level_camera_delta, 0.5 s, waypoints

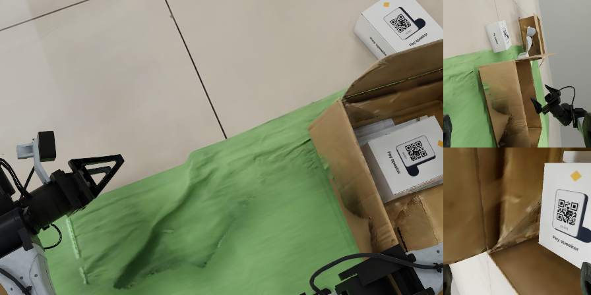R 400 1033 303, -28 57 77, 23 82 -53, 97. L -179 956 266, 78 23 58, 33 -94 -7, 98. Camera 1262, 0 95 30, 100 0 0

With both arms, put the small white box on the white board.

R484484494500501508501 L500500500500500500501
